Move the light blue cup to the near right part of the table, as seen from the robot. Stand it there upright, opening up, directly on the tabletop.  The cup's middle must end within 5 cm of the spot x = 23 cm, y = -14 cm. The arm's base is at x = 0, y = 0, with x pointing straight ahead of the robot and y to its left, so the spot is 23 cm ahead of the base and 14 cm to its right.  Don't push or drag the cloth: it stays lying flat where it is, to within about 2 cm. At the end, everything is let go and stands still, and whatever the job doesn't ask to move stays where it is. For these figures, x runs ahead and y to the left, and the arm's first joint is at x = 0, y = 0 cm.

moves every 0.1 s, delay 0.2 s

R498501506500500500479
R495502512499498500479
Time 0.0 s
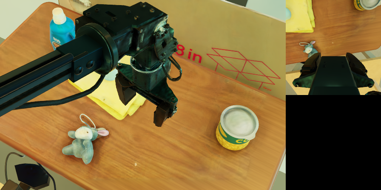C557 R499611315499600492422505563052

R491504528500493500489
R486506541501489500500
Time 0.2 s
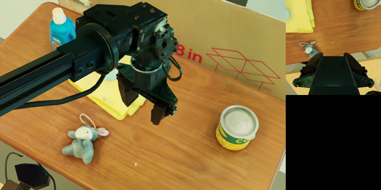C557 R499611315499600492423505564037

R482510552503483500500
R480513559504480500500
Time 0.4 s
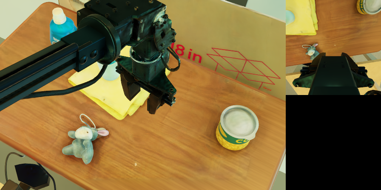C557 R498612321500600492421505561032

R479517558503480501500
R479519556502479501500
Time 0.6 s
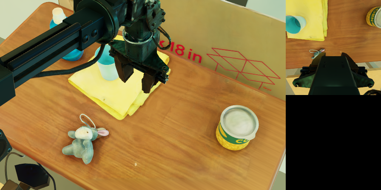C557 R496614331501600495416503553032

R481522544502484500500
R484523534501489500500
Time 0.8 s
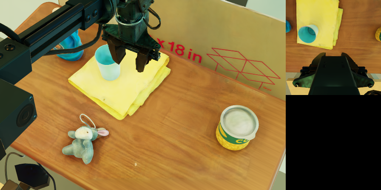C557 R493617343500600497410502543032

R489519520500493500500
R493515511500495500500
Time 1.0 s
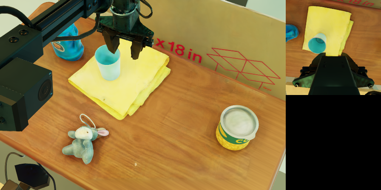C557 R490621351501600499406501535032

R494507505500497500500
R495501503
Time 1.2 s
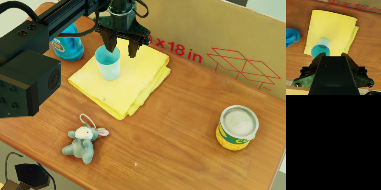C557 R489625354500600499406501533032

R495499502
R495499503500497499500
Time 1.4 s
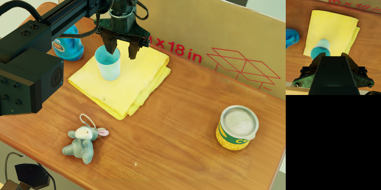C557 R489626354500600499406500533032

R495499503500497500500
R496499502
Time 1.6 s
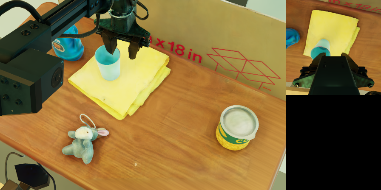C557 R489626354500600499406500533032

hold
hold
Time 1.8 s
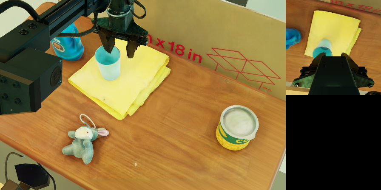C557 R488626355500600499405500532032

hold
hold
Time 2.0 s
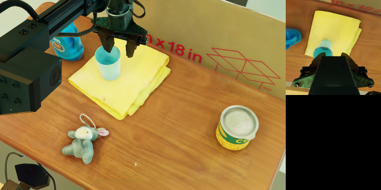C557 R488626355500600499405500531032

hold
R498503498
R497504497
R497504497
R497506497
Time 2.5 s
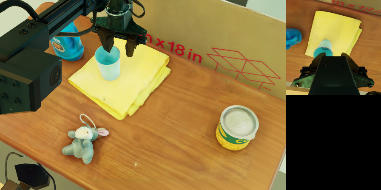C557 R488626355500600499405500531032

R497507497
R498507497
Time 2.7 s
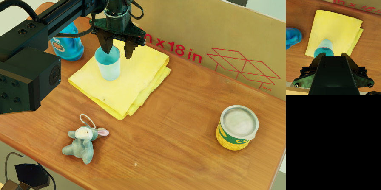C557 R487627355500600499405500530032

R498507497
R499508498
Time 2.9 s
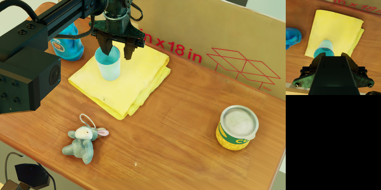C557 R487628355500600500405500530032

R499508497
R499509498499500500500
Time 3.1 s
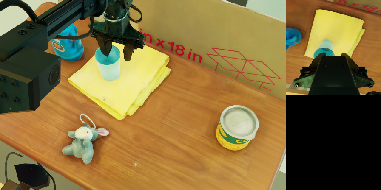C557 R487629355501600500405501530032

R499510497
R499509497
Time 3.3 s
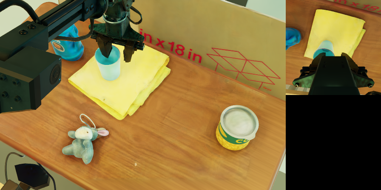C557 R487630355501600500405501530032

R499509497
R499510498
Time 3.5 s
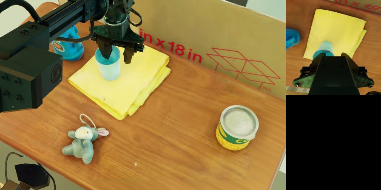C557 R487632355501600500405501530032

R499509497
R499506497499500500469
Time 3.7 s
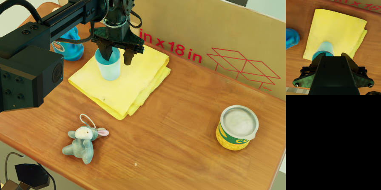C557 R487633355501600501404501530032

R499503498500500500469
R499503498500501500483
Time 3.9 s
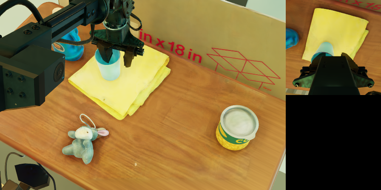C557 R487634355501600500404501530025

R500503497499501500495
R499503497499501500495
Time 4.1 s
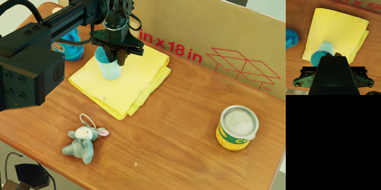C557 R486634355501600501404501529006

R500502497499500500495
R499502497
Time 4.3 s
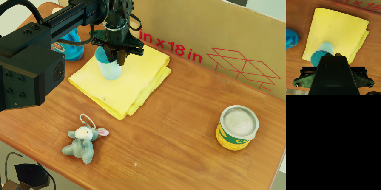C557 R486634355501600501404501529006

R499502498
R500501498
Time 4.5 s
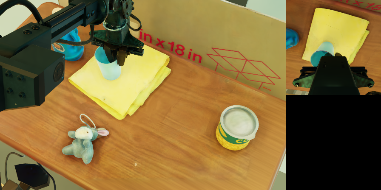C557 R486634355501600501404501529006

hold
R500493498
R501484497
R509471483500504500495
R517460473502508499495
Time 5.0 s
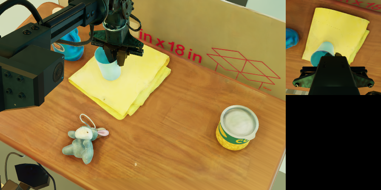C557 R486634354500600500404500529006

R526460459504512498495
R534468448503515498495
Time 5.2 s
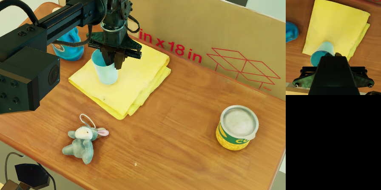C557 R486630350499600497405500531006

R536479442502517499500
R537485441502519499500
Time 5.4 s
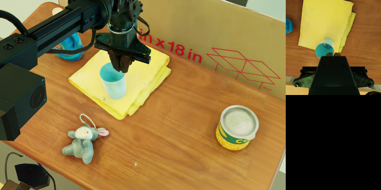C557 R491624341500600498408501539001

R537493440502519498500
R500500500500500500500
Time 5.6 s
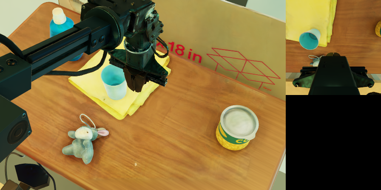C557 R498622329499600497413501549000

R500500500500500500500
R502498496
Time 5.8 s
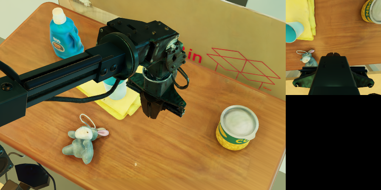C557 R502622319498600496418501557000

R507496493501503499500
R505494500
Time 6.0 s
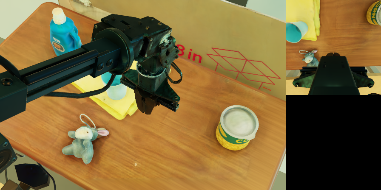C557 R500623321497600495417500555000

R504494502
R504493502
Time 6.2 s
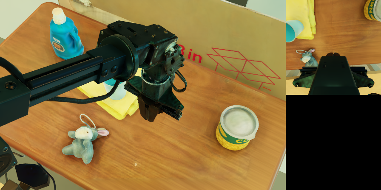C557 R501623319497600494418500557000

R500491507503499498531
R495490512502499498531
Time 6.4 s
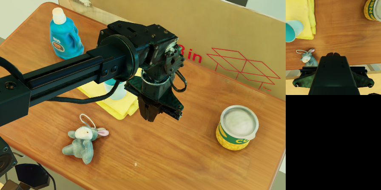C557 R501623319497600494418500557000

R484488527504495497522
R473487539505492497500
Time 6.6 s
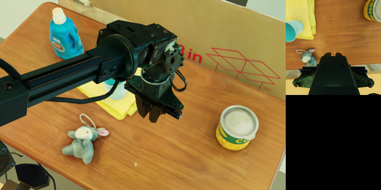C557 R501623320497600495418500557018

R465493548507487496500
R462498553508485495500
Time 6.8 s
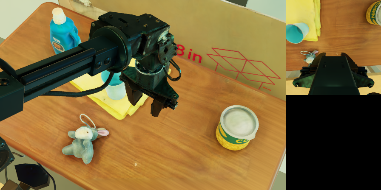C557 R498621325499600497416501554031

R467507546506488496500
R472516537504491498500
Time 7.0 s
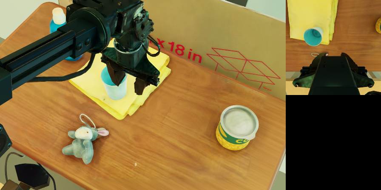C557 R491619334502600502411501546031

R484517522501496500500
R493515512
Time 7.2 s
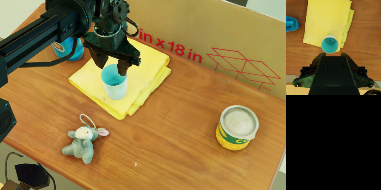C557 R485621342503600507408500540031

R498508507
R499502505
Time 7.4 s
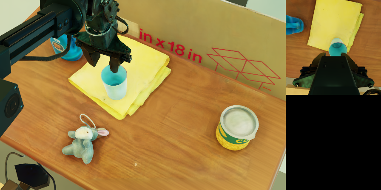C557 R482624345503600507407500537031

R499500504
R500500504
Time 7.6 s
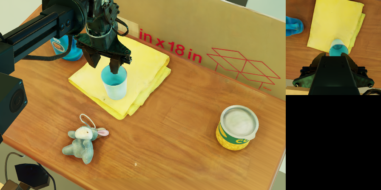C557 R482626346503600507407500537031

R500500504
R500500504
R500500503
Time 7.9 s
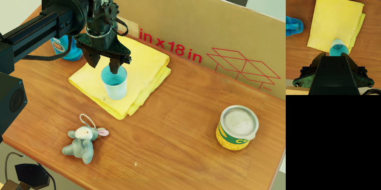C557 R482626346503600507407500537031

hold
hold
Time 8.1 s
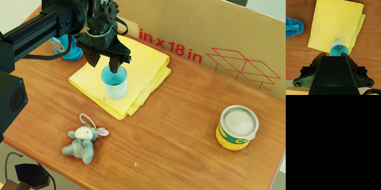C557 R482626346503600507407500538031

hold
hold
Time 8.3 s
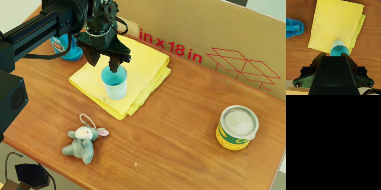C557 R482626347503600507407500538031

R498502500
R496504500
R495504499
R496506498
